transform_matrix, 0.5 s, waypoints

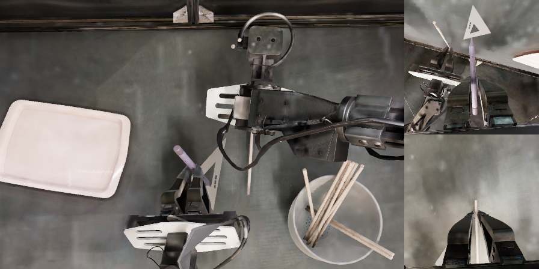R 238 -100 36, 35 -5 -94, -10 -99 1, 3. L 117 0 103, 86 -14 -50, -2 95 -31, 8. Camera -7 -13 703, 29 0 -96, -1 -100 0
right matrix: 0.932 -0.101 0.347 0.238 -0.091 -0.995 -0.045 -0.100 0.350 0.010 -0.937 0.036; gripper: 0.003
left matrix: -0.518 -0.021 0.855 0.117 -0.273 0.952 -0.142 0.000 -0.811 -0.307 -0.499 0.103; gripper: 0.008

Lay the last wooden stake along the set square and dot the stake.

right matrix: 0.921 -0.165 0.352 0.219 -0.152 -0.986 -0.064 -0.078 0.357 0.005 -0.934 0.030; gripper: 0.000
left matrix: -0.513 -0.027 0.858 0.124 -0.270 0.954 -0.132 -0.011 -0.814 -0.299 -0.497 0.095; gripper: 0.000
